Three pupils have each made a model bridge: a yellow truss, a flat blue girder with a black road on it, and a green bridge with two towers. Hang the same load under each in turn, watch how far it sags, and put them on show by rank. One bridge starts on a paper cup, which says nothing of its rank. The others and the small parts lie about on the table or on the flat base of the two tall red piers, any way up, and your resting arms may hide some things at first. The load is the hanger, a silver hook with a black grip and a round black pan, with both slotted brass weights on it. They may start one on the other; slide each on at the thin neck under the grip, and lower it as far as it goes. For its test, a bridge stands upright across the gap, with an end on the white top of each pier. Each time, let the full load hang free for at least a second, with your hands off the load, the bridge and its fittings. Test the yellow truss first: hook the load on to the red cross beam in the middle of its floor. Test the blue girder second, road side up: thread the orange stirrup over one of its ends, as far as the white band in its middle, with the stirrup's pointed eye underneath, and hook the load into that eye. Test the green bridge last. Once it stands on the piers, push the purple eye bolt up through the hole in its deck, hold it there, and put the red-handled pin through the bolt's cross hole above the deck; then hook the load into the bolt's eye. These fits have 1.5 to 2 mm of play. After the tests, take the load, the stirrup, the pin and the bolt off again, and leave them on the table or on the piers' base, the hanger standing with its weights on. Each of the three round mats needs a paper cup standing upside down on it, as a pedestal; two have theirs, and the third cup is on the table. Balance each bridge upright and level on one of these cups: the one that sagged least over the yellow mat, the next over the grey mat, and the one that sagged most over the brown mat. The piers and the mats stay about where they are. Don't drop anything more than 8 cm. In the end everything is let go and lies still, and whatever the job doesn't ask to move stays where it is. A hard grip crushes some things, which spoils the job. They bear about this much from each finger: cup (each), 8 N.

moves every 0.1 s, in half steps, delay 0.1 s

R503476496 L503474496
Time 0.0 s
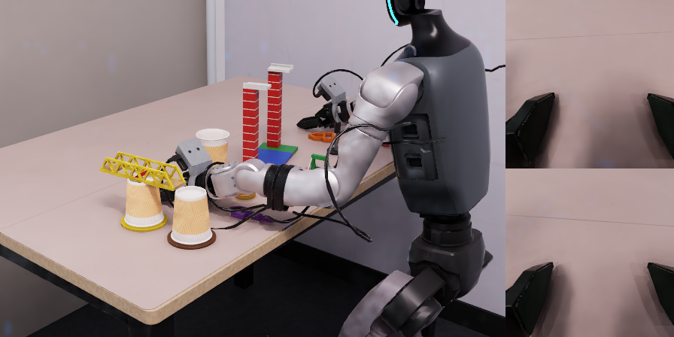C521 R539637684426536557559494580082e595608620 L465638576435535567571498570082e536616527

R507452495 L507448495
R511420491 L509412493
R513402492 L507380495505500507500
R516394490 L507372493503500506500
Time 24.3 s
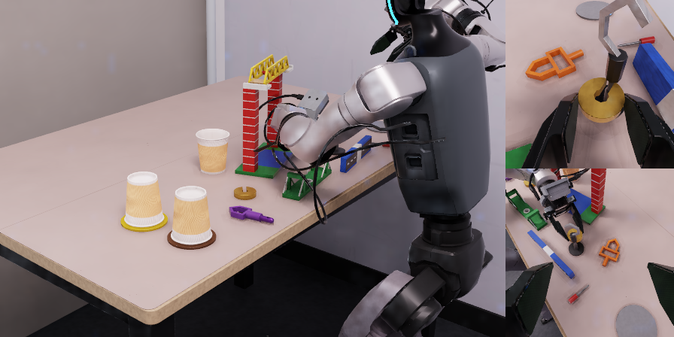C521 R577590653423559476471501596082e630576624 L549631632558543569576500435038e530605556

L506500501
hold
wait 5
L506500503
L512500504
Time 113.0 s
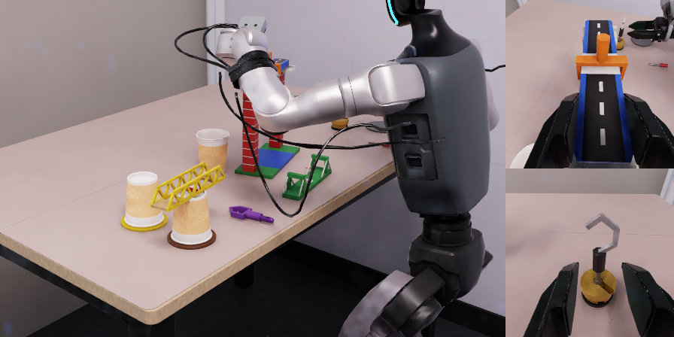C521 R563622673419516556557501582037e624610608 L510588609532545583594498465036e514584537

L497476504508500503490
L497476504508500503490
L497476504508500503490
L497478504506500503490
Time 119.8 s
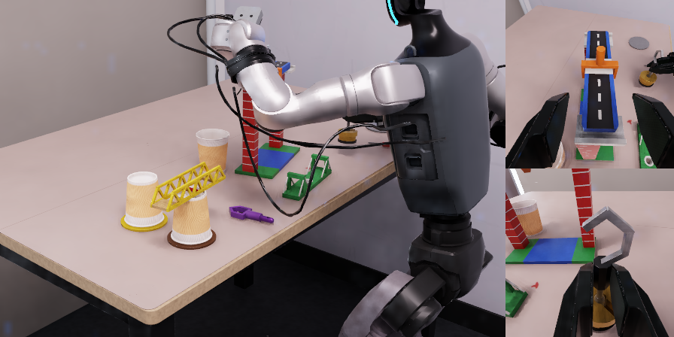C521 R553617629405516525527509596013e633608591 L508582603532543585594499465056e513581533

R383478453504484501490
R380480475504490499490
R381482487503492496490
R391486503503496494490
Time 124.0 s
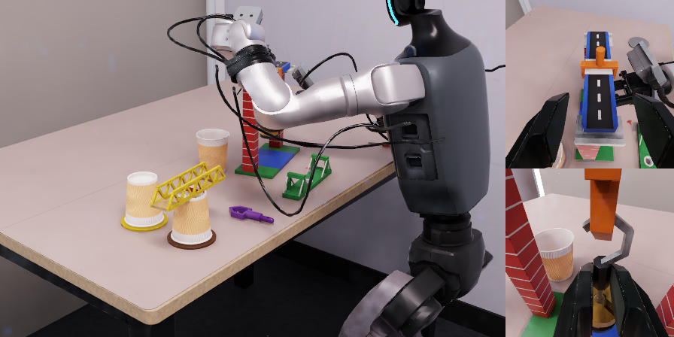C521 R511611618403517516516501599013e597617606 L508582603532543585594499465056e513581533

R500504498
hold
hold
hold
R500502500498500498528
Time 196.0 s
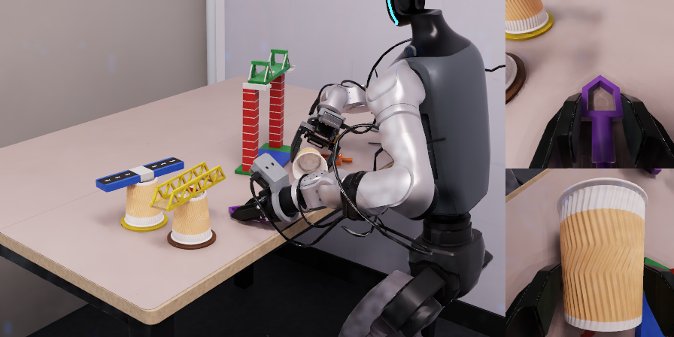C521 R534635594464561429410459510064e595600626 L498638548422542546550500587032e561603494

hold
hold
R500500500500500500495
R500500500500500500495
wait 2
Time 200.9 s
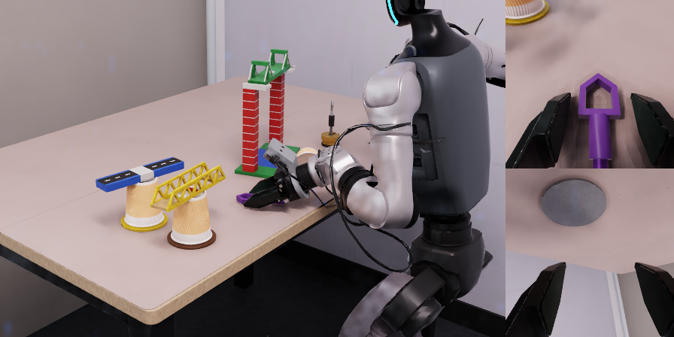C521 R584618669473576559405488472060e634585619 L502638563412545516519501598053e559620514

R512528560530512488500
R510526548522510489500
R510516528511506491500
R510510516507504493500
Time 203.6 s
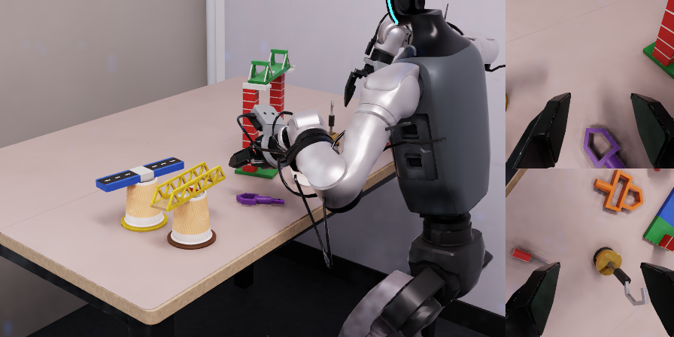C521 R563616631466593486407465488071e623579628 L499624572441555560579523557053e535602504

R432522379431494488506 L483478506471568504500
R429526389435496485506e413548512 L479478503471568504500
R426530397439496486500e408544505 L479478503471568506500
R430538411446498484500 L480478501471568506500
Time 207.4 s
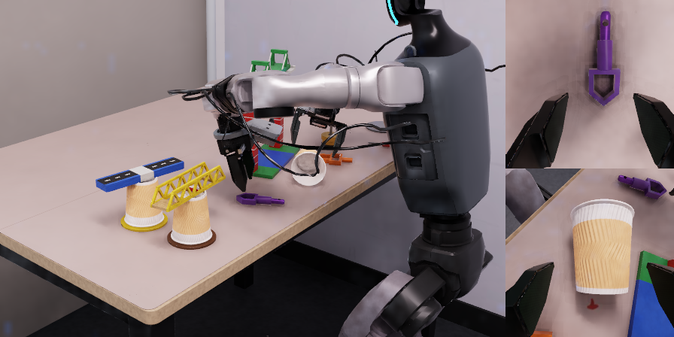C521 R537627598477567429404475508080e594596629 L503631564524597497481502402057e513576530

L499526492
L499522492
L499520492
L501522492
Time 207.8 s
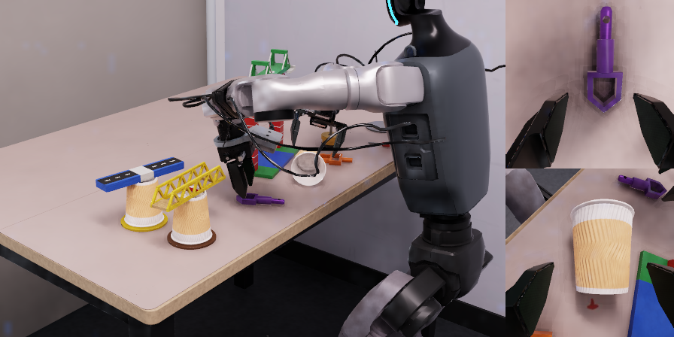C521 R537627598477567429404475508080e594596629 L503635564524597497481502402057e513577531

L501522492
L499520492e499500506
L499514494498498500462
L497510490496498499462
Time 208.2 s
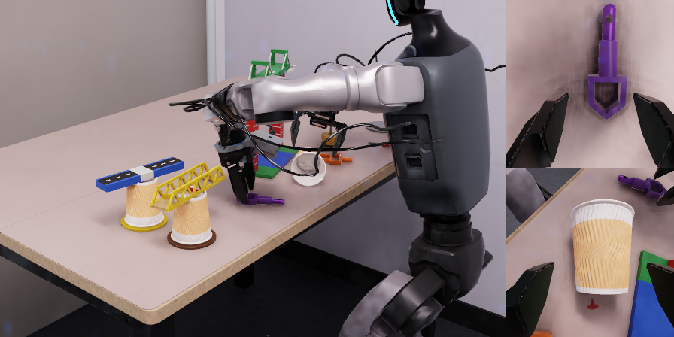C521 R537627598477567429404475508080e594596629 L503637564524597498481503402057e513578531

L499506492496498499476
L501504494496500499489
L501504494498500500489
L501504494498500500489
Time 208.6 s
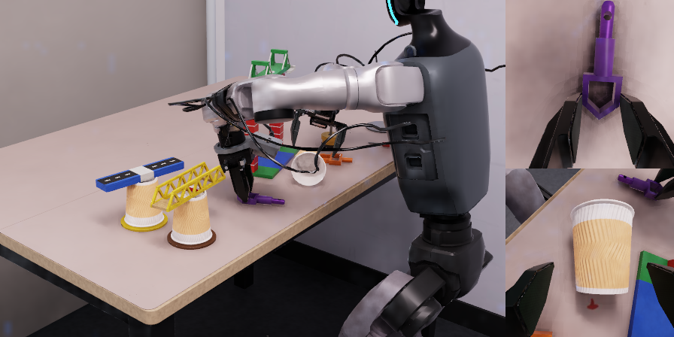C521 R537627598477567429404475508080e594596629 L503638563524597497482502402031e513578532

L501504494
L501504494
L501504494
L499504496
L499504496
L501502496
L501502496
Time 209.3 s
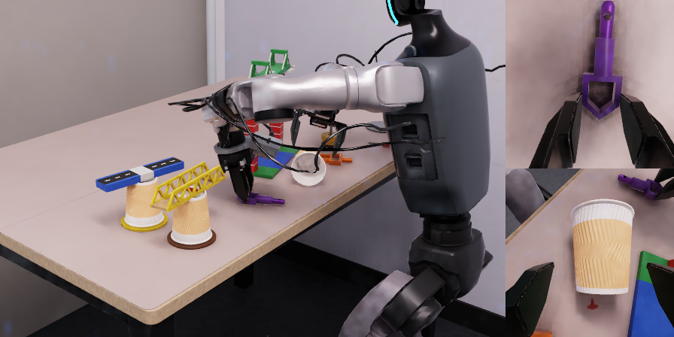C521 R537627598477567429404475508080e594596629 L503638563524597498482502402031e513578532

L501502496
L501502496
L501502496
L501502496
L499502496
L499502496
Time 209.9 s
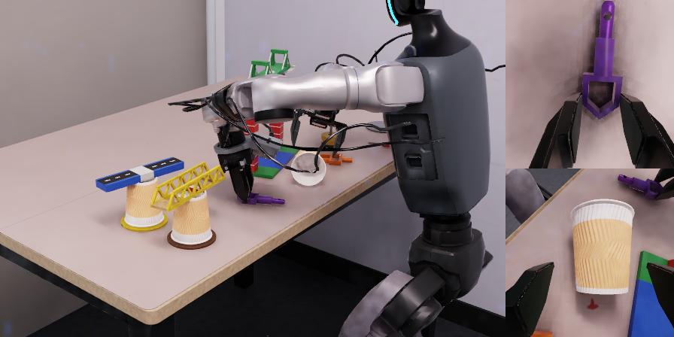C521 R537627598477567429404475508080e594596629 L503638563524597498482502402031e513578532

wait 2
R495510495498500502500
R489520490
R486530488496500499500
R489532490
R495526493
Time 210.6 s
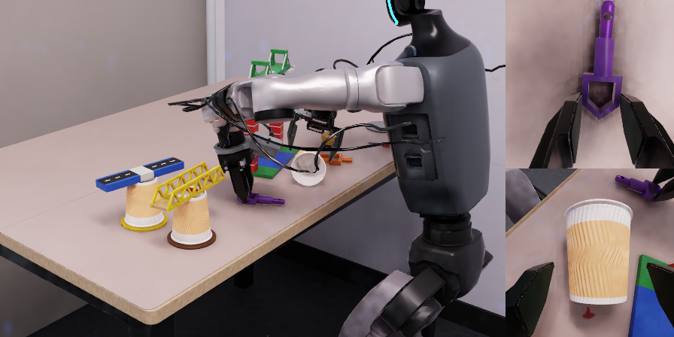C521 R535629596476565428404474509080e592597628 L503638563524597498482502402031e513578532

R497520495
R497520494
R497520492
R499520494
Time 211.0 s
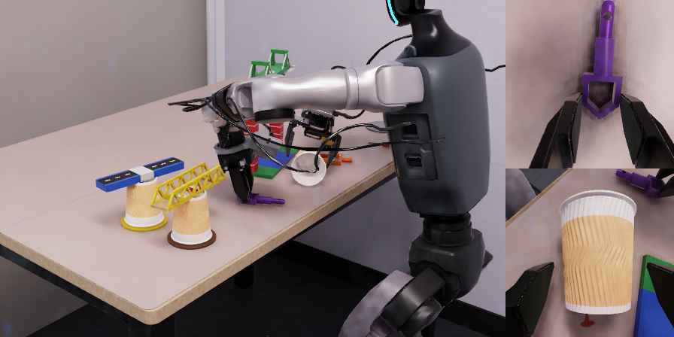C521 R534632595476565428404474509080e591599627 L503638563524597498482502402031e513578532

R499520494
R499518494
R501514494500500500495
R503510496500500500495
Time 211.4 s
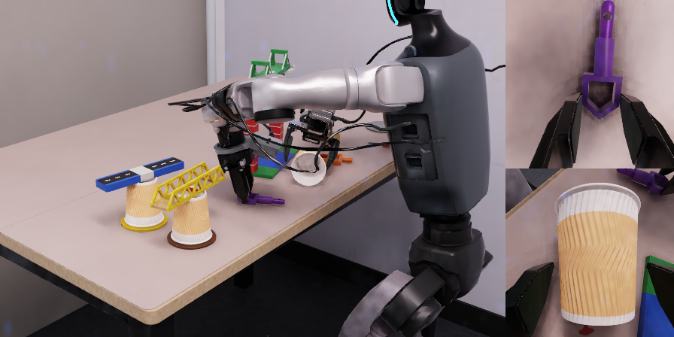C521 R533634594476565428404474509080e590600626 L503638563524597498482502402031e513578532

R504506499500500500495
R502506498502498498495
R502506498502498498495
R502506498502498498495
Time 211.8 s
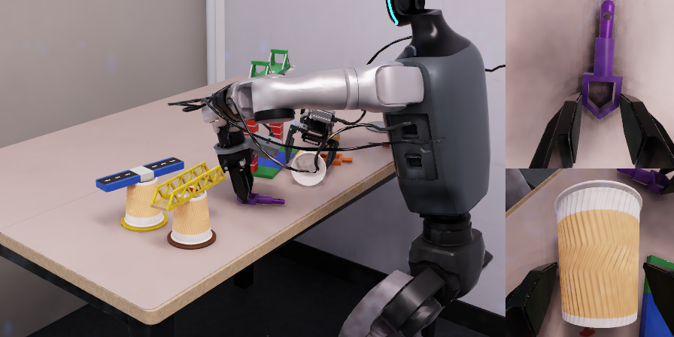C521 R533635594475564428404474510074e590600626 L503638563524597498482502402031e513578532

R502502498500500500495
R502502498500500500495
R502500498500500500495
R500500500500500500495
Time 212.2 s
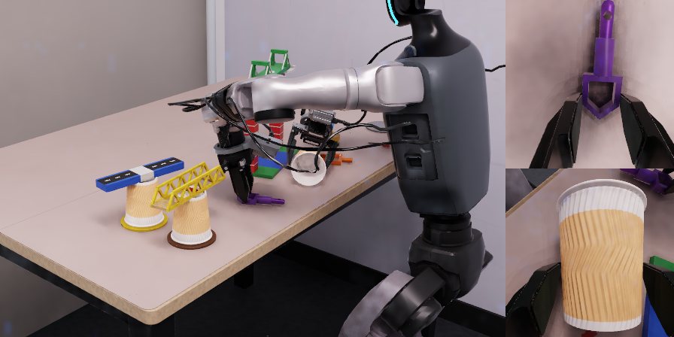C521 R533635594476565428404474509068e590600625 L503638563524597497482502402031e513578532

R500500500500500500495
R500500500500500500495
hold
hold
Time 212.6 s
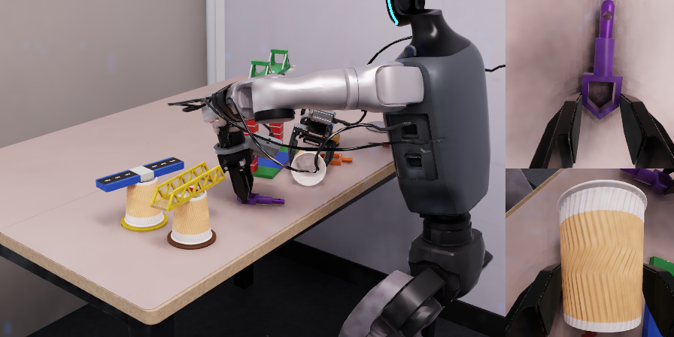C521 R533635594476565428404474509062e590600625 L503638563524597497482502402031e513578532

hold
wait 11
R500500500500500500495
R500500500500500500495
hold
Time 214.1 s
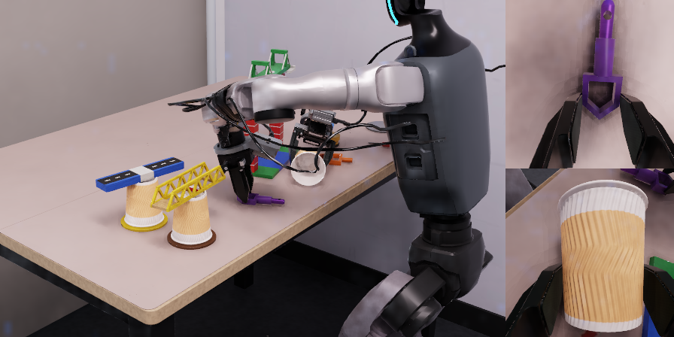C521 R533635594476565428404474509059e590600626 L503638563524597497482502402031e513578532

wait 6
R502486502
R503474505
R503464505
R500456502
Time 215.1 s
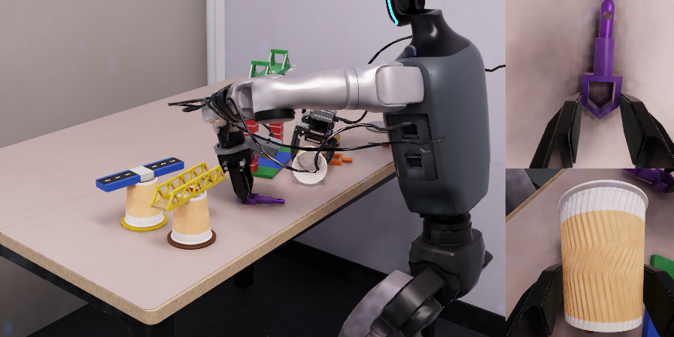C521 R534634595477566429404475508058e591599626 L503638563524597497482502402031e513578532

R498470500
R498482498
R496490497
R496490499
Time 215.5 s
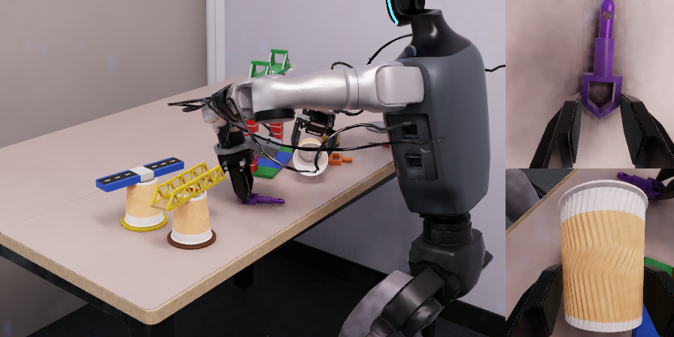C521 R534630595477566428404475508058e591598627 L503638563524597497482502402031e513578532

R496492499
R496492499
R498494500
R498496500
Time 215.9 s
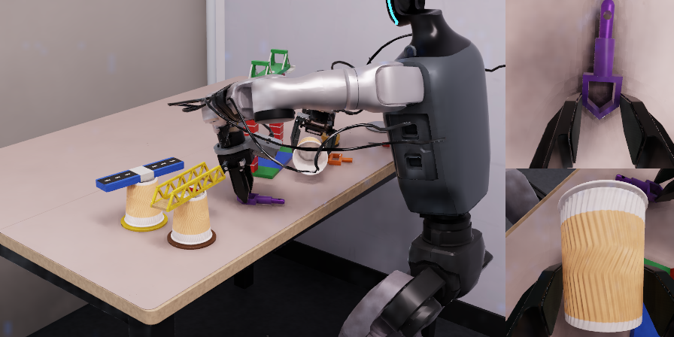C521 R534629595476565428404475509058e591598627 L503638563524597497482502402031e513578532

hold
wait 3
R518488517505502507500
R534474533510502516500
R558460561519502525500
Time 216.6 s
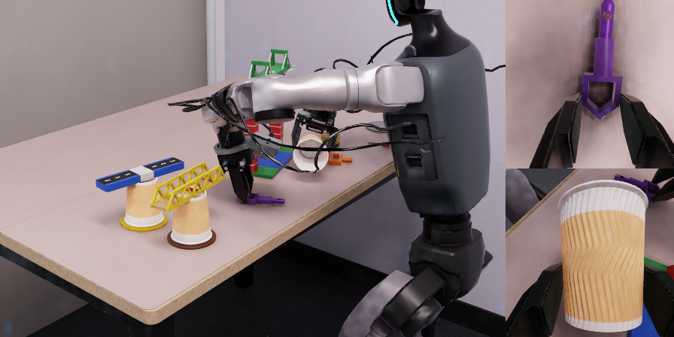C521 R536628597474566430404473509058e594596628 L503638563524597497482502402031e513578532

R570452574524500532500
R579456588532500533500
R577462587536498533500
R574470589538498530500
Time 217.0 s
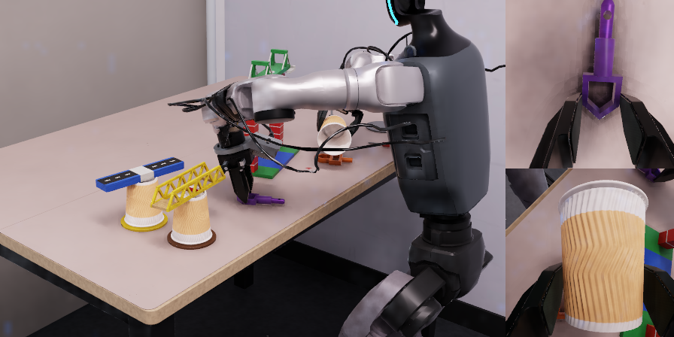C521 R549622611463572441410458506058e611588631 L503638563524597497482502402031e513578532

R572476591543500526500
R570482593545504522500
R568484590548504521500
R564484590548506517500
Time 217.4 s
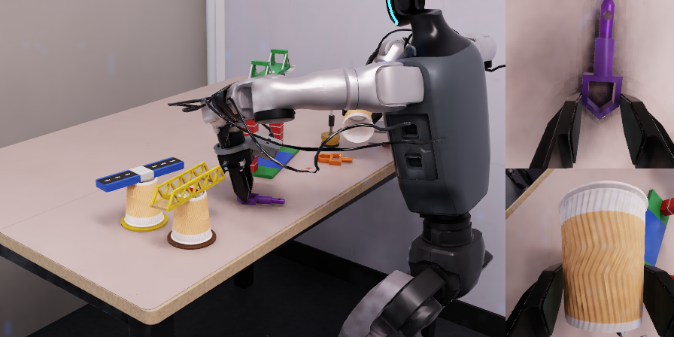C521 R561620625453577457415447497058e623579628 L503638563524597497482502402031e513578532

R562484589548506515500
R556482589551508513500
R554480590553510511500
R552484588552512503500
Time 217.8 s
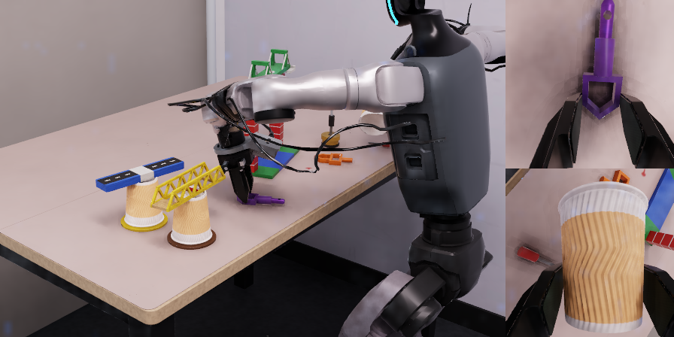C521 R574618640444581483420441485058e632575623 L503638563524597497482502402031e513578532

R555488586551516499500
R553496580547518492500
R552500576546518490500
R544502573546518486500
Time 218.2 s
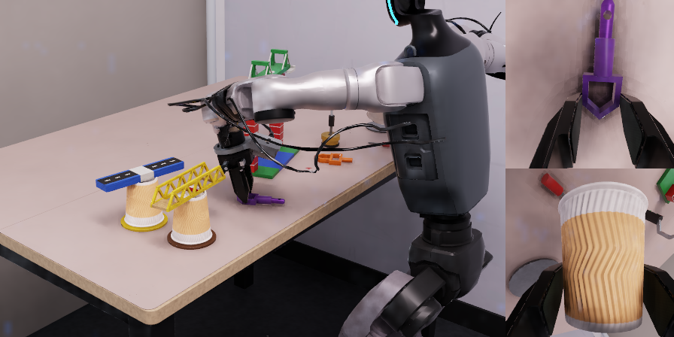C521 R582616654442580511420445476058e636581618 L503638563524597497482502402031e513578532

R541504570545518484500
R533506567545518480500
R529508565543520478500
R522512562542520476500
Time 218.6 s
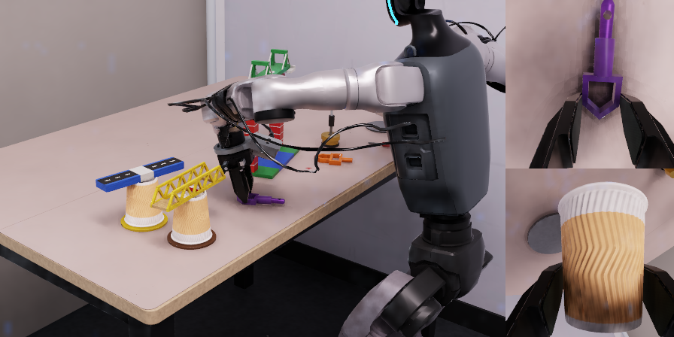C521 R586617663448578534415456472058e636586616 L503638563524597497482502402031e513578532

R520516559540520473500
R513524552537518469500
R511528550535520465500
R504528543531518464500
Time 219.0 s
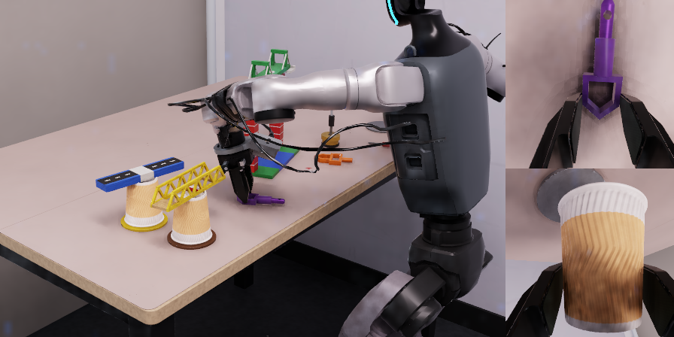C521 R587618674463571560407475473058e633592617 L503638563524597497482502402031e513578532

R503530537529516466500
R504528527522512471500
R505526519516510474500
R509516511509506481500
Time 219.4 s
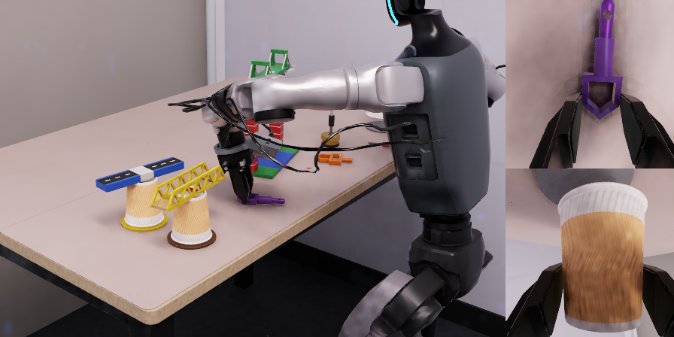C521 R584622680478565572403492477058e629595619 L503638563524597497482502402031e513578532

R513512506504504486500
R516508502503502492500
R514504502503502494500
R512504502503502494500
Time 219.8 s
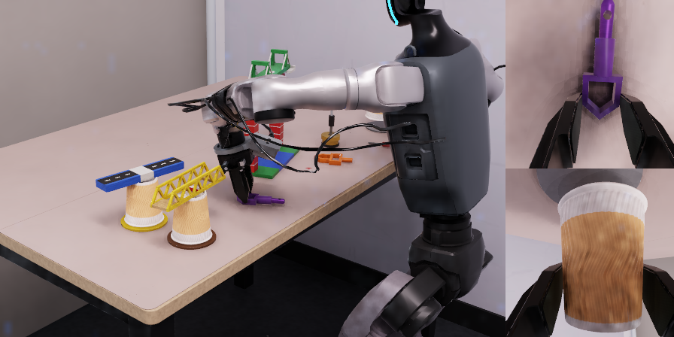C521 R584623681482565574402497479058e627596620 L503638563524597497482502402031e513578532

R510504503501502494500
R508502503
R508504501
R504502501
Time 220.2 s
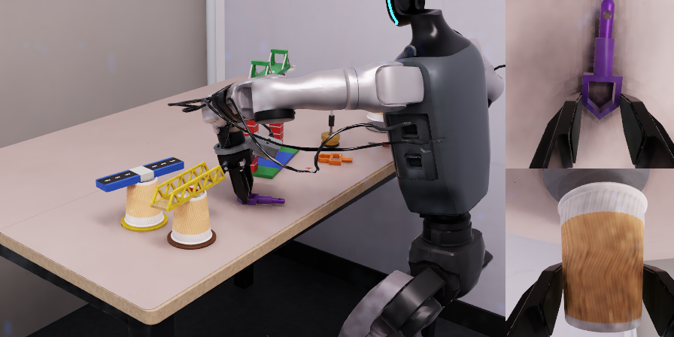C521 R585623681483565574402498479058e628596620 L503638563524597497482502402031e513578532

hold
hold
hold
R502508500
R502514498
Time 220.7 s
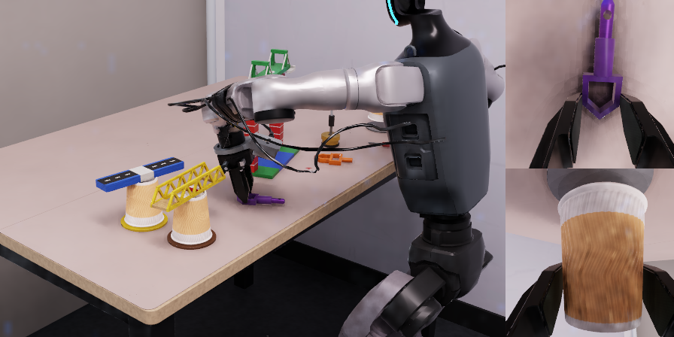C521 R586623681484565574402499480058e628596619 L503638563524597497482502402031e513578532

R502518498
R502518498
R502518500
R502518500
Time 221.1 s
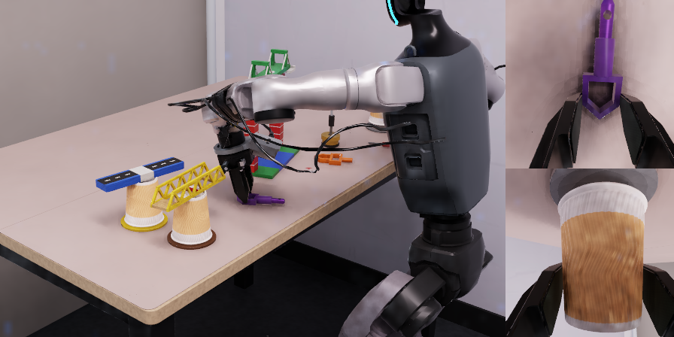C521 R586626681485565575402500480058e628596619 L503638563524597497482502402031e513578532

R500518498
R500512498
R500508498
R500504498500500500524
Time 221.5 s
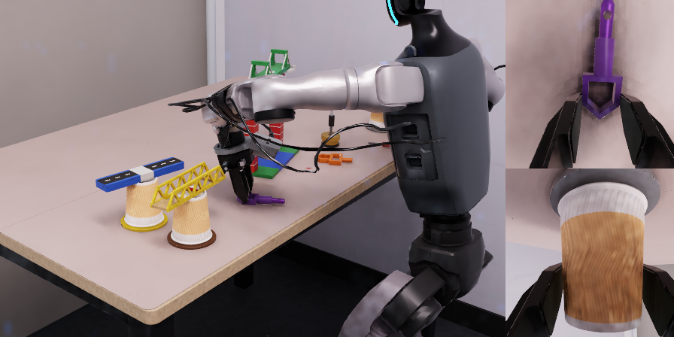C521 R586628681485565575402500480058e628597618 L503638563524597497482502402031e513578532

R500504498500500500524
R500504498500500500515
hold
hold
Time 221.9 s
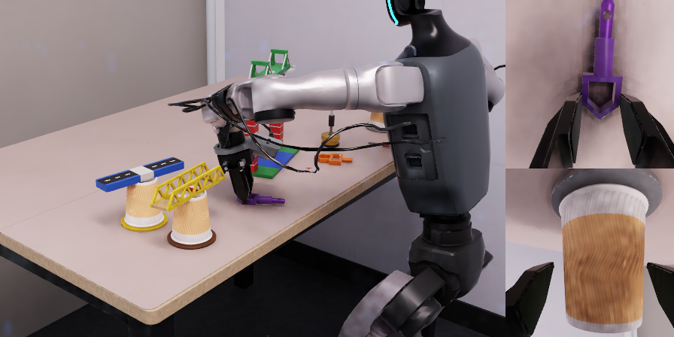C521 R587628681485565575402500480081e628597618 L503638563524597497482502402031e513578532

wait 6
R501486494
R502472486
R503458480
R501452480
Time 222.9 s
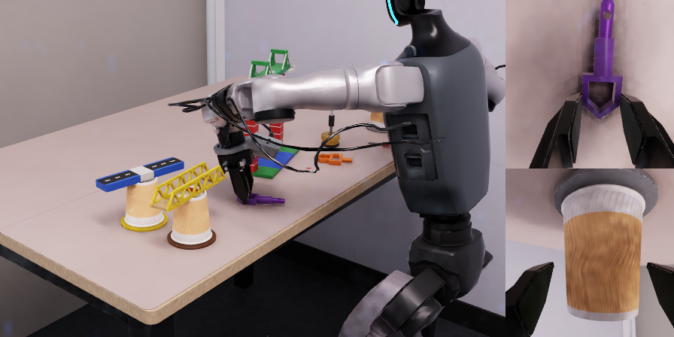C521 R587626679485565575402501480081e629597618 L503638563524597497482502402031e513578532

R501456478
R503460478498498502500
R504480468490490497500
R506496460485482492500
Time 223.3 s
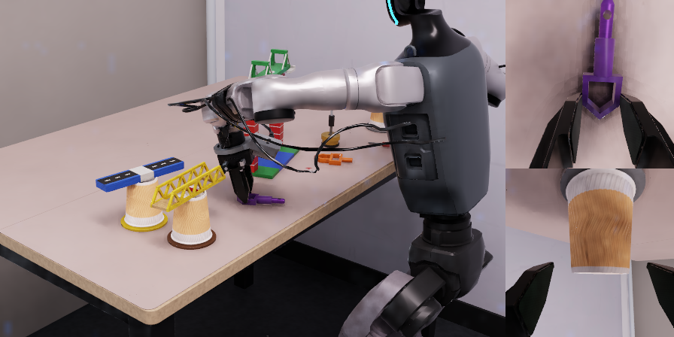C521 R588620675485565574402501479081e632594617 L503638563524597497482502402031e513578532

R503510446476470487495
R501514436470462484495
R495518423464452481495
R490522414459446478495
